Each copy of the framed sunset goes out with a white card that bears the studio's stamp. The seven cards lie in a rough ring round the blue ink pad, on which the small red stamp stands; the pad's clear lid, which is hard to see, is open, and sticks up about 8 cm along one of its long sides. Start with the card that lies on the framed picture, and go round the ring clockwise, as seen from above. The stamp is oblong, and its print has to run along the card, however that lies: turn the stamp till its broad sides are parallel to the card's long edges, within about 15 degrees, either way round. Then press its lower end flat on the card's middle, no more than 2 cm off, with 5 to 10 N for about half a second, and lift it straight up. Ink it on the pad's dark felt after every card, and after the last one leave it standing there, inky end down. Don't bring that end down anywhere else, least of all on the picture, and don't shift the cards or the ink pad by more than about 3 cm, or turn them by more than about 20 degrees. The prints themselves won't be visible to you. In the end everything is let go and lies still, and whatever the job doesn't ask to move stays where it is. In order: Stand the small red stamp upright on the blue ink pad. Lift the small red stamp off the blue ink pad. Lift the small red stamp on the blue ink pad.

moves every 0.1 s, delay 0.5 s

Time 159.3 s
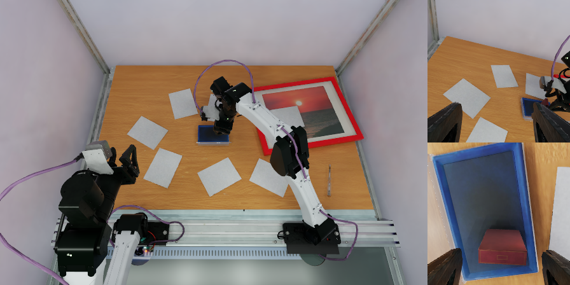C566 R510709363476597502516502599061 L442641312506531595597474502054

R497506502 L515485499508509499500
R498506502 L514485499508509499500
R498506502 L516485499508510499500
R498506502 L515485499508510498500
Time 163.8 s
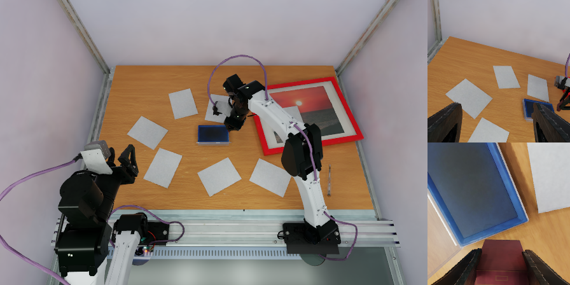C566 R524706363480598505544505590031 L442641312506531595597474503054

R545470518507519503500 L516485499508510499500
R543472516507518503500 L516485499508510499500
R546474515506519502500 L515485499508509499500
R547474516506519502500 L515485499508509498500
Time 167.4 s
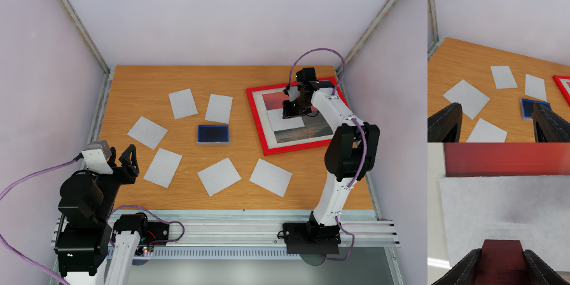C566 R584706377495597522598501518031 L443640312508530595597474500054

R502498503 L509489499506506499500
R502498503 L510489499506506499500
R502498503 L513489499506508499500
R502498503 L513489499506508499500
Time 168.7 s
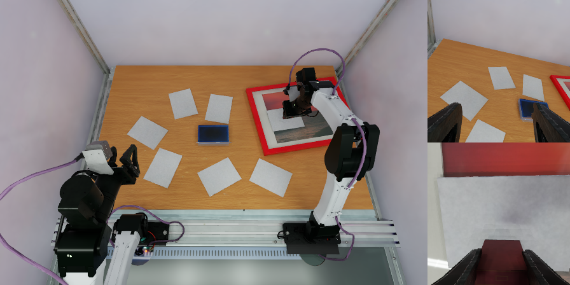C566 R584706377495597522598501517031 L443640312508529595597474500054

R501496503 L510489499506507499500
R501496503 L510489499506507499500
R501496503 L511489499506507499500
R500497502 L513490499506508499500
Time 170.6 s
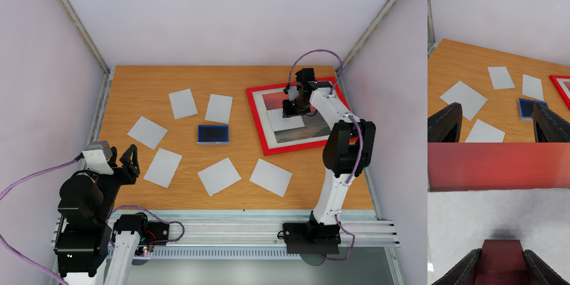C566 R585710380496597524599500516031 L444640312510529595597474498054

R503531475487499499500 L510489499506506499500
R503531475487499499500 L510489499506507499500
R503531475487499499500 L511489499506507499500
R503520483492499500500 L511489499506507499500
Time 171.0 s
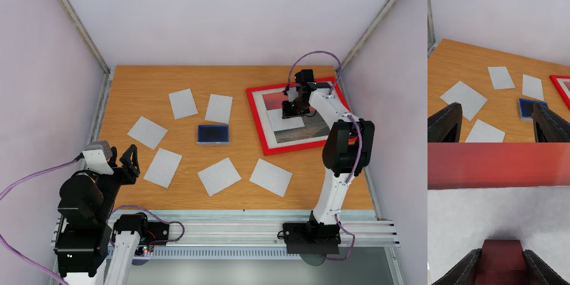C566 R585712380496597522599501516031 L444640312509529595597474498054

R502509491496499500500 L513490499506508499500
R501488495499499500500 L512490499506507499500
R500466499501499500500 L512489499506507499500
R486463495 L512490499506507499500
R473463491501498501500 L511489499506507499500
R462473481 L510489499506506499500
R451477476 L510489499506507499500
R448476477 L511489499506507499500
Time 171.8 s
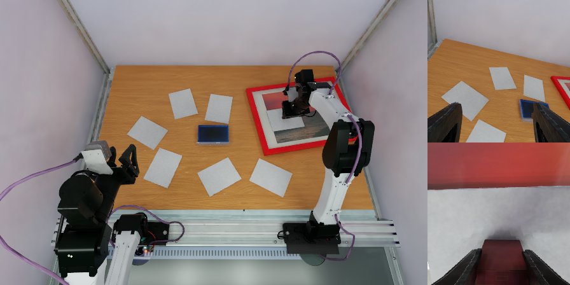C566 R585711380496597522599501516031 L444640312509529595597474498054

R451476479 L511489499506507499500
R470479483 L513489499506508499500
R471480484 L512489499506507499500
R470480484501503501500 L512489499506507499500
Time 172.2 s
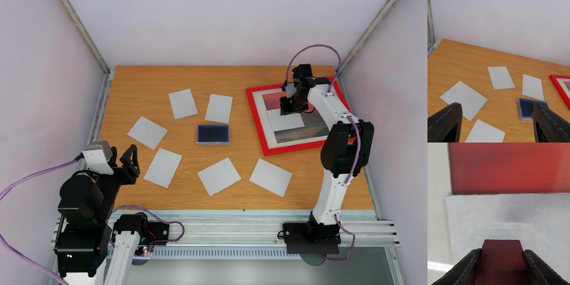C566 R577705379495597522598501518031 L444640312510529595597474498054

R462479483 L512489499506507499500
R466479485 L511489499506507499500
R464479485 L510490499506506499500
R466481485 L510489499506507499500
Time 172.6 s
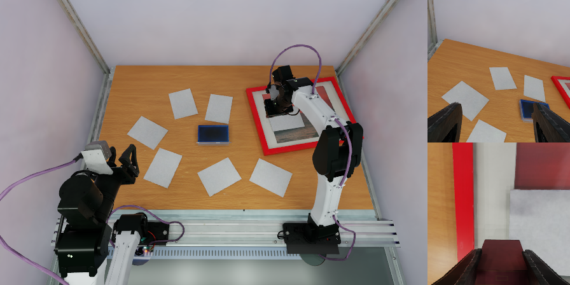C566 R563704376494597522598501520031 L443640312508529595597474499054

R462482484 L511489499506507499500
R470485485 L511489499506507499500
R467489483499501500500 L513489499506508499500
R469495483 L512489499506507499500
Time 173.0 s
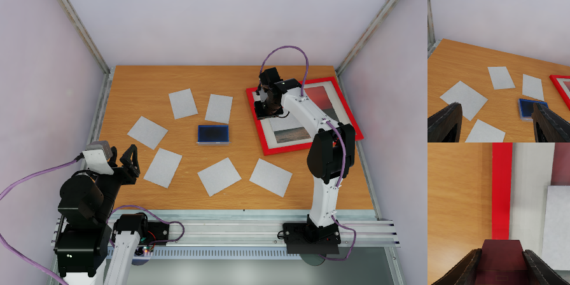C566 R552703373494597522598502520031 L444640312510529595597474498054

R463496483498502499500 L512489499506507499500
R471501484497501499500 L512490499506507499500
R469505481496501498500 L511489499506507499500
R470505481496501498500 L510489499506506499500
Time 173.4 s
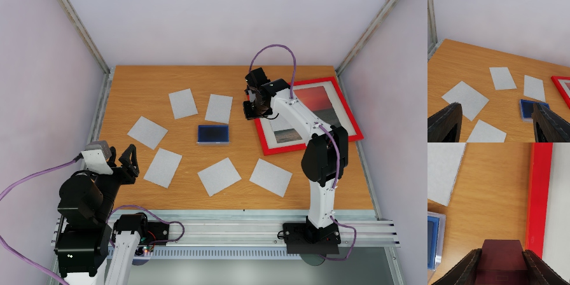C566 R541699370492597525598503520031 L443640312508529595597474499054

R464503483497502498500 L510489499506506499500
R472503483497501498500 L510489499506507499500
R470505482497501498500 L510489499506507498500
R473508482497501497500 L511489499506507498500
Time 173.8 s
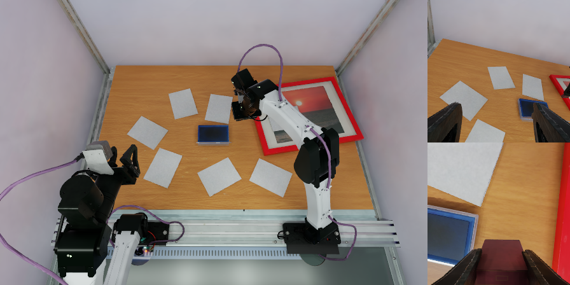C566 R530697368491596525598504520031 L444640312510529595597475498054

R471507485497502497500 L513490499506508499500
R474508484497501497500 L515490499506509499500
R485514486497501496500 L514490499506508499500
R497518489497502495500 L512490499506507499500
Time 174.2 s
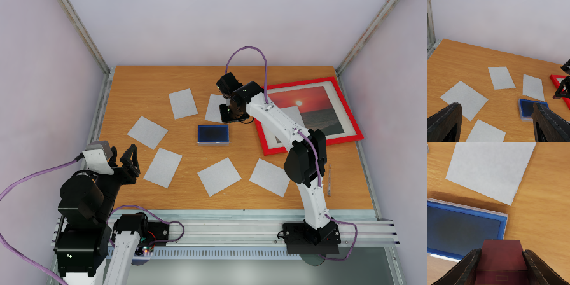C566 R519697365490596525598505520031 L443640312508529595597474499054

R504519495498503494500 L512489499506507499500
R505521496498502494500 L510490499506506499500
R503521496498502494500 L510489499506506499500
R502519496499501495500 L510490499506506499500
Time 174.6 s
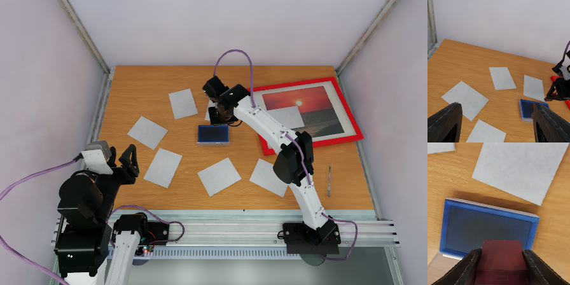C566 R509699363489596525598506520031 L444640312509529595597474499054

R500517496499501496500 L510489499506506499500
R499515496500500497500 L510489499506506498500
R499517495500500497500 L510489499506507498500
R500516494499500496500 L511489499506507498500
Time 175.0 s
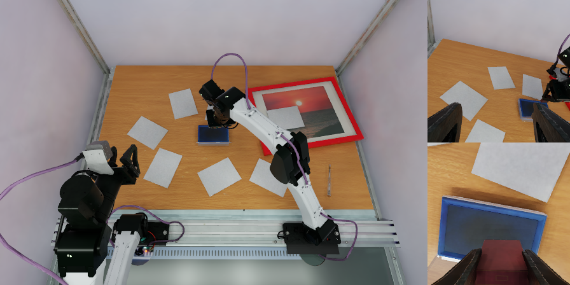C566 R509703363493597524598503517031 L444640312510529595597475498054

R500513494499500496500 L511490499506507499500
R500509494499500497500 L514489499506508499500
R500507495 L514489499506508499500
R500504495 L512490499506507499500
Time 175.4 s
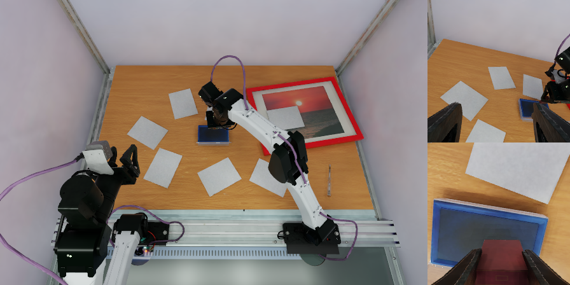C566 R509705364494597524599502516031 L444640312509529595597475498054

R500504495 L510490499506506499500
R500504495 L509489499506506498500
R500504495 L509489499506506498500
R500504495 L510489499506507498500
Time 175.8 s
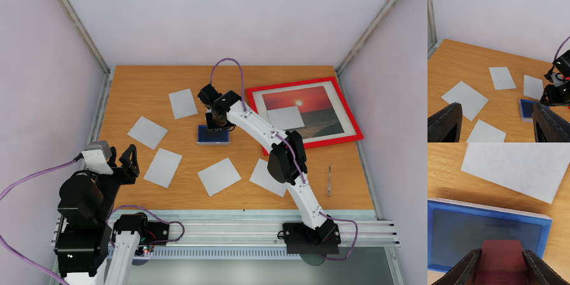C566 R509708363495597524599501516031 L444640312510529595597475498054

R500504495 L512490499506507499500
R500504496 L514490499506508499500
R502504497 L513489499506508499500
R502502499 L511489499506507499500
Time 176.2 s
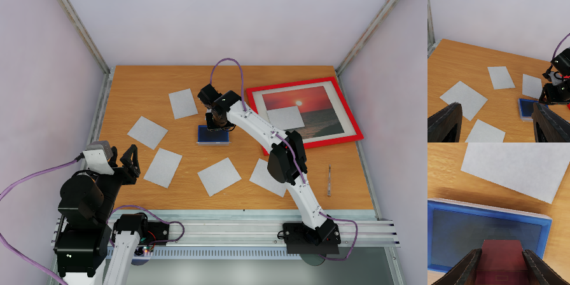C566 R509708363495597524599501516031 L444640312509529595597475499054

R503502499 L509489499506506498500
R502501500 L510490499506507498500
R502501500 L511489499506507498500
R502501500 L512489499506508499500
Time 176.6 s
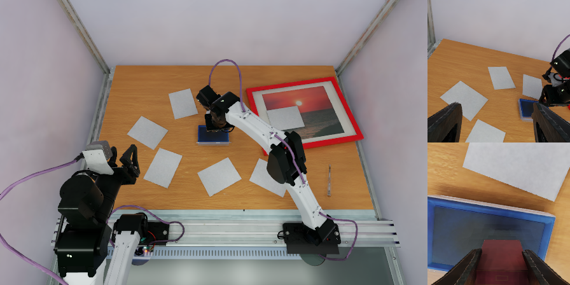C566 R508708362496597524599500517031 L445640312511529595597475497054

R502501500 L515489499506509499500
R502501500 L514489499506509499500
R502501500 L514490499506509499500
R502501500 L513489499506508499500
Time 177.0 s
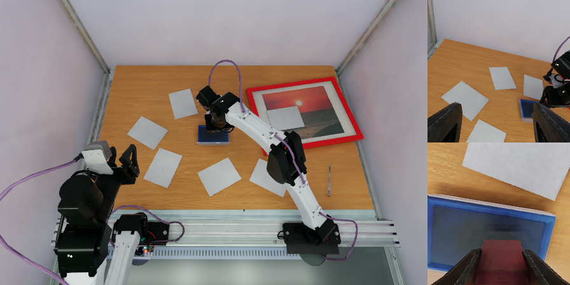C566 R508708362496597524599500517031 L443640312507529595597474500054

R502501500 L514490499506508499500
R502501500 L513490499506508499500
R502501499 L512490499506507499500
R502501500 L510490499506506499500
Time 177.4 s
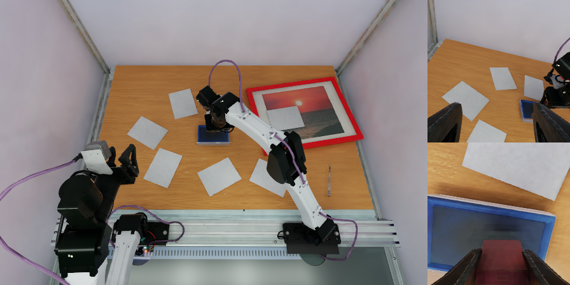C566 R508708362496597524599500517031 L443640312508529595597474500054

R502501500 L510490499506506499500
R502501500 L510489499506506499500
R502501500 L510490499506506499500
R502501500 L511489499506507499500
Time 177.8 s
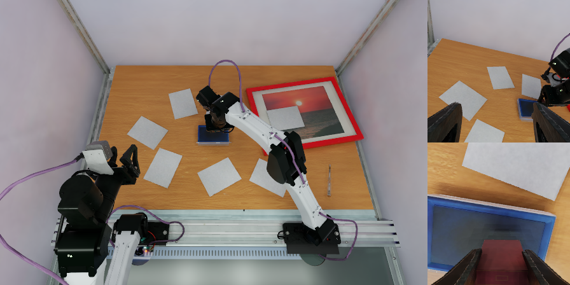C566 R508708362496597524599500517031 L444640312510529595597474498054

R502501500 L511489499506507499500
R502501499 L511489499506507499500
R504510499 L511489499506507499500
R507518499 L510489499506506499500
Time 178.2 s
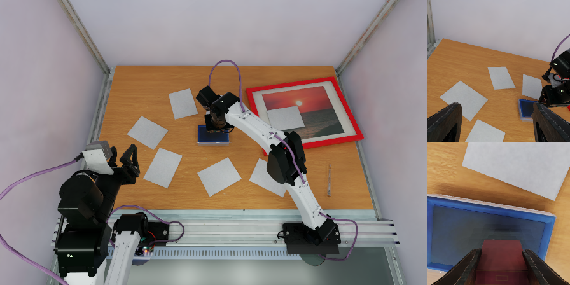C566 R508708362496597524599500517031 L444640312510529595597474498054

R507518498499500499500 L511489499506506499500
R504508501500500500500 L511489499506506499500
R506515498497500498500 L511489499506507499500
R508522494495500496500 L509489499506506498500
R511530490492500495500 L509489499506506498500
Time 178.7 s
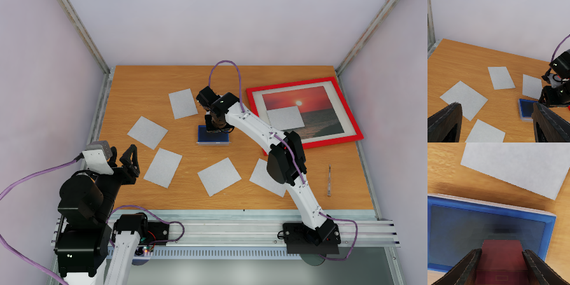C566 R510712361498598522599498517031 L444640312510529595597474498054

R514538486490499493500 L511489499506507498500
R514537486490500493500 L513489499506508498500
R514537486490500493500 L513489499506508498500
R514537486490500493500 L513489499506508499500
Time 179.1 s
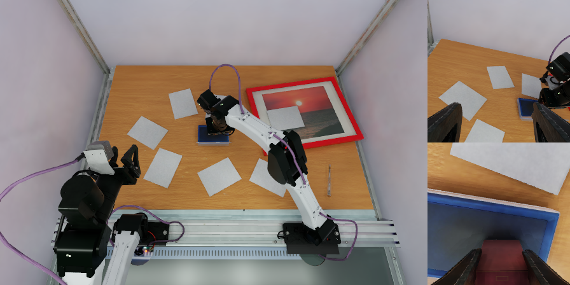C566 R510712361498597522599498516031 L444640312509529595597475498054

R514537487490500493500 L513489499506508499500
R510525492494500496500 L513489499506508499500
R505513498497500498500 L512490499506508498500
R504509500499500499500 L512489499506508498500
R502505502500500500500 L512491499506507499500
R503505502 L511492499505506499500
R503505502 L510493499504506499500
R503505502 L506494499504504499500
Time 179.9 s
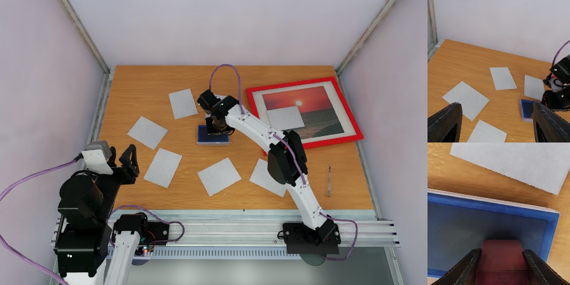C566 R510712361498597522599498516031 L444640312509529595597475499054

R503505502 L504494499504503499500
R503505502 L506494499504504499500
R503505502 L508494499504505499500
R503505502 L508494499504505499500
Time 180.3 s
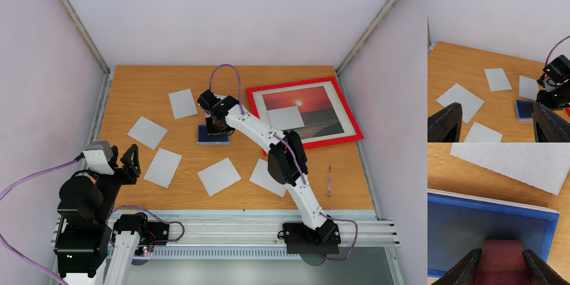C566 R510712361498597522599498516031 L446639312513527595596474494054

R502505502 L508494499504505499500
R502505502 L508494499504505499500
R503505502 L508494499503505499500
R503505502 L507495499503504499500
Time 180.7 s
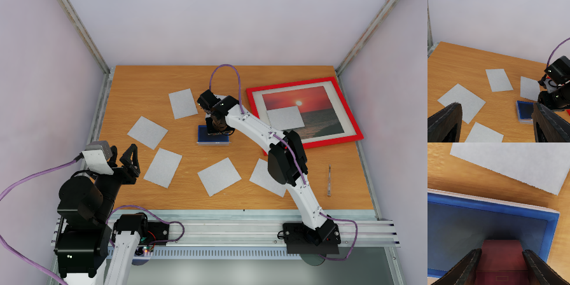C566 R510712361498597522599498516031 L445639312511527596597474496054

R503505502 L506496499502504499500
R503505502 L504497499502503500500
R503505502 L504498499
R503505502 L503498499
R502505501 L503499500
R501505501 L503499500
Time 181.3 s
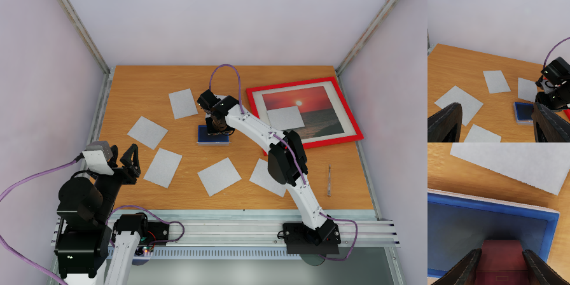C566 R510712361498597522599498516031 L445638312513525596596474494054

R501505501 L503499500
R502505501 L503498499
R502505501 L502498499
R502505501 L502498499
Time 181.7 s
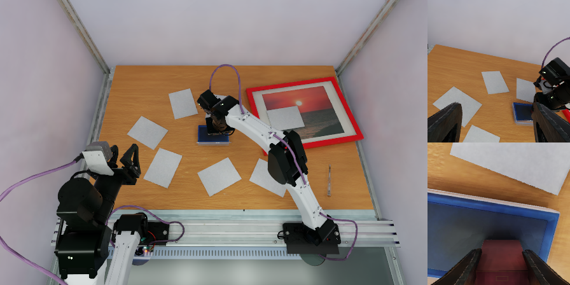C566 R510712361498597523599499516031 L446638312514524596596473493054

R502505501 L502499500
R502505501 L502498499
R502505501 L503498499
R501505501499499500524 L505500501498504503482
R501505501499499500524 L507503503496507505482
R501504501500499500518 L515509509493511509488
R500502501 L523515514490515512500
R501486499 L531519518489518514500
R501468498 L530520519490516515500
R501462498 L520515516493510513500
R504449497502502503500 L519513517495510512500
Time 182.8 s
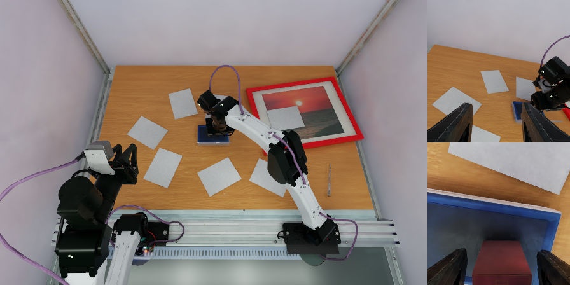C566 R510713361498597522599498516054 L446639313515527595597476491037

R509444493502504506500 L520511519497510512500
R513441490503506507500 L522511520497511511500
R521436486505508511500 L525512521497512511500
R527438483506510513500 L524511521498512510500
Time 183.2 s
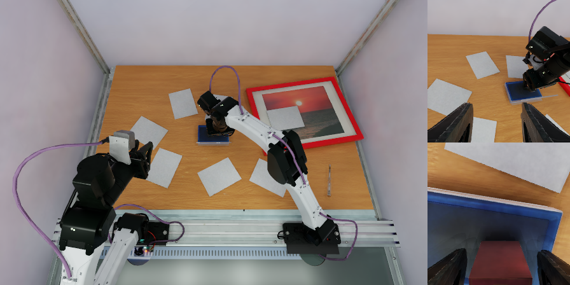C566 R510712360499598522599498516054 L458648319530542585595485473037

R533445482507512515500 L525509522499513509500
R521456493507510515500 L519502516501510507500
R519461495509509516500 L520502516501511506500
R519464495509509516500 L523499516502512505500
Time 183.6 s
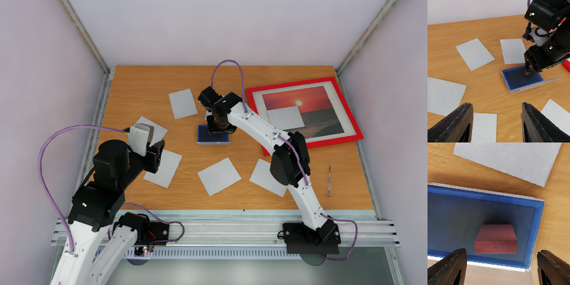C566 R512702358497597523599500514054 L464655324534553578593493464037

R528465488509509516500 L528502520501515506500
R521463493509508514500 L525500517501513504500
R520459495511507515500 L526499517501514504500
R521462494511507515500 L528498517501515504500
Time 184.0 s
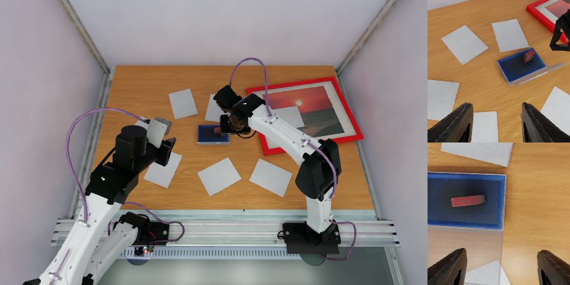C566 R523691352492596528600507504054 L470663330536562570590498456037

R529468488510508514500 L532501520500517505500
R524470492509507512500 L528500516500514503500
R523466493511506513500 L527502515500514503500
R523467492511506513500 L528501515500515503500
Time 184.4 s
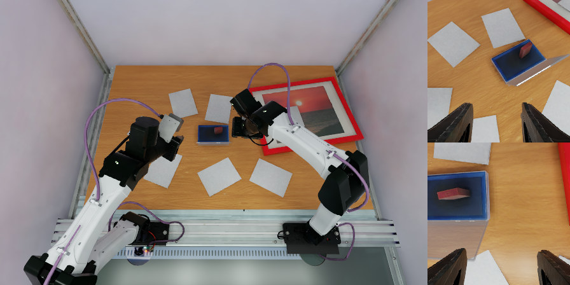C566 R532686348487593534599515496054 L475669335538567563585502447037

R531471487511507512500 L532503519500517504500
R524472491509506511500 L527502515500515502500
R523470492511505511500 L527503514499515502500
R524472491511505511500 L528503514499516502500
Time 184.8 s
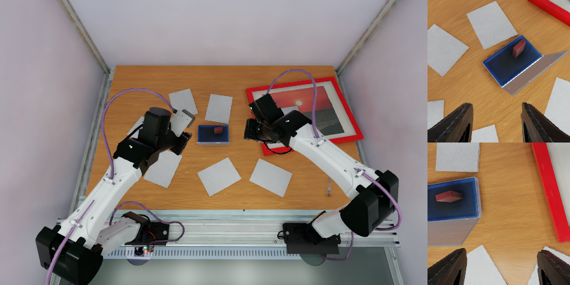C566 R541680343484589542597523490054 L482674340541572556578505437037

R532475487511506510500 L532504518499518503500
R524475489510504509500 L527505512498516503500
R523472490512504509500 L526508509497516503500
R524476489511503508500 L525507509497516503500
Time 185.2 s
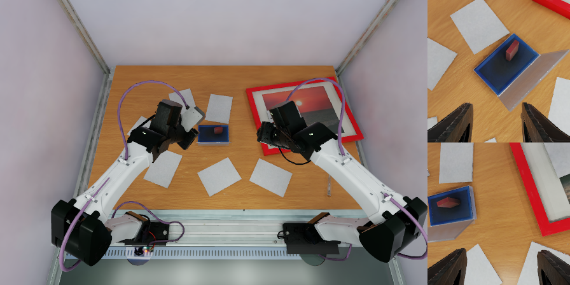C566 R551675339481584550594530485054 L488679345543576548569506428037

R532478486512504508500 L529509511496518504500
R525478490511503507500 L524509506495515503500
R524476489512502506500 L522511503494516504500
R524478488512501505500 L521510502493517504500
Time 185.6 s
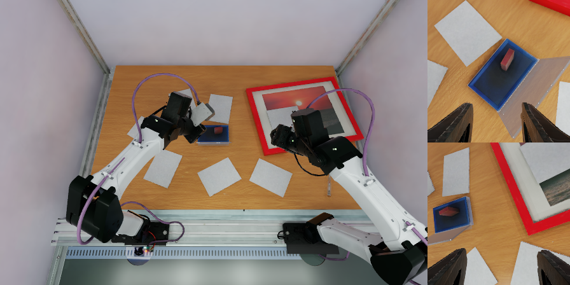C566 R560670334480579558591537481054 L495683351545579542560508420037

R530479485512502504500 L525511506493519504500
R524480488511501503500 L521510502494516503500
R522479487512499502500 L518512496492516503500
R520485486511499502500 L515509493492516503500
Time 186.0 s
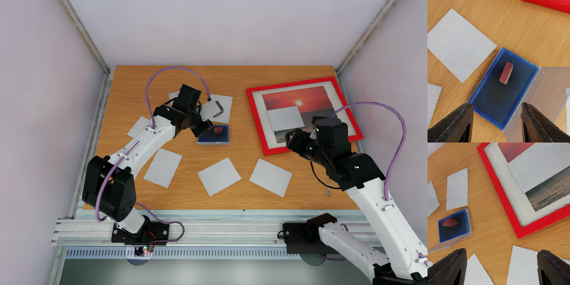C566 R571665330482572567587544476054 L502687356546582534549509413037

R523487485510499502500 L516505496493516502500
R520484485511499501500 L515506495493515502500
R508485490509496501500 L510506490493512502500
R502489492508495500500 L508508489493510501500
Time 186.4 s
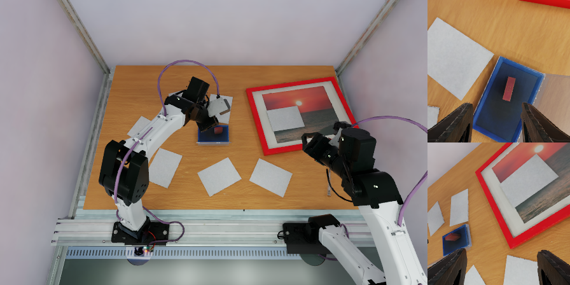C566 R581660326486563576584549475054 L507692361546585526537508408037

R500493494507495500500 L507509488493509500500
R502492495507496500500 L506510490493508499500
R503490496508497499500 L506509491493507498500
R501489497508496499500 L505507492494506498500
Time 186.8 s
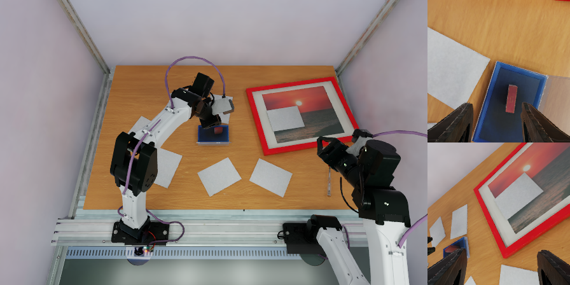C566 R591656322492555583581552473054 L510695364546587519527507404037

R500489498508496499500 L506504492495505498500
R500487498509497499500 L506503493495505498500
R500486499509497498500 L506504494495504498500
R498487500509496498500 L505502494495504497500
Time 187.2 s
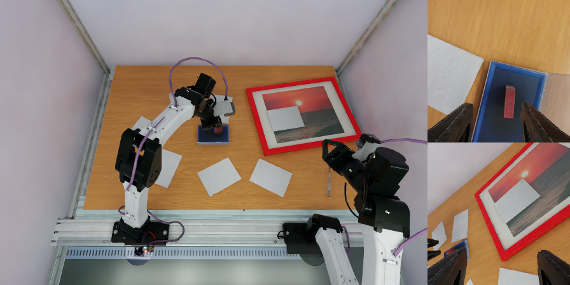C566 R594656320492553585580554474054 L511699363546588514521505402037

R497487502508496498500 L505500494495503497500
R496487503507495498500 L505496494496503497500
R495487503507495498500 L504495495496502497500
R495487503507495498500 L504496495496502498500
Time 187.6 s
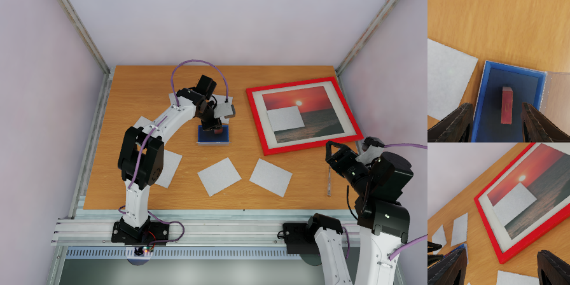C566 R595657318494551586580555474054 L511702363546588512519503402037

R496487503506496498500 L504496495496502498500
R496487503506496498500 L504496495497502498500
R496487503506496498500 L503496494496502498500
R496487503506496498500 L503496494496502498500
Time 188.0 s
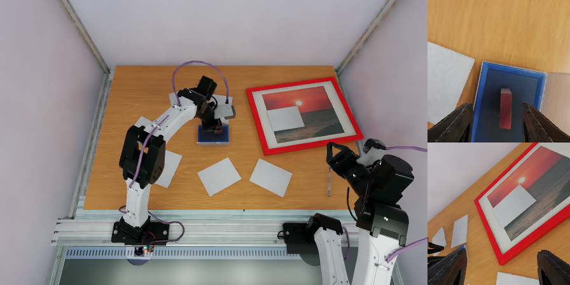C566 R596657318494550587580555474054 L512703363546588510518502402037

R496487503506496498500 L503496494496502498500
R496487503506496498500 L503496494496502498500
R497488503506496499500 L503496494496502498500
R498489502505497499500 L502497494496502498500
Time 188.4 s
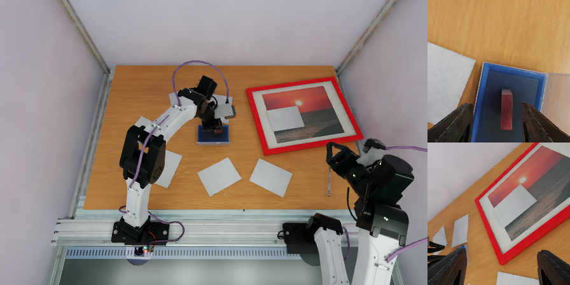C566 R596657318494549587580555475054 L512703363546588510518502402037

R499492501504498499500 L501499494497501499500
R498494500 L500500495
R498495500 L499501497
R499496500 L499501497
R499496500 L499501497
R500497500 L499501497
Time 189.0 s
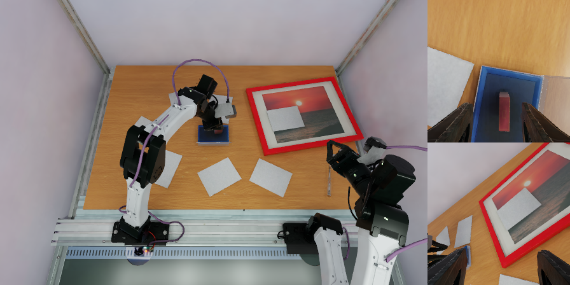C566 R595655319492546588581555479054 L513701362548587508516500401037

R499497499 L499501497
R499497499 L499501497
R499497499 L499501498
R499497500 L499501498
R499497500
R499497500
R500497500
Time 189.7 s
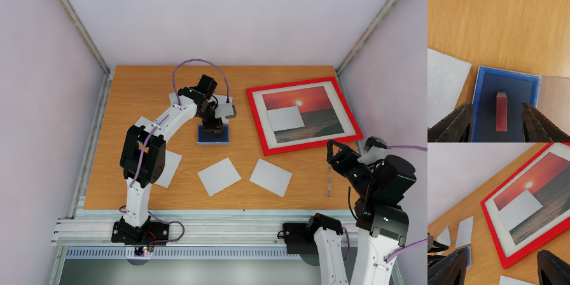C566 R595654319491545589581555480054 L513701362548587508516500401037

R500497500
R500497500 L499509498
R499497500 L498516498499499500500
R499497500 L498518498
R499497500 L499518500
R500497500 L501516504
R500497500 L501516504501498499500
R500497500 L500516504
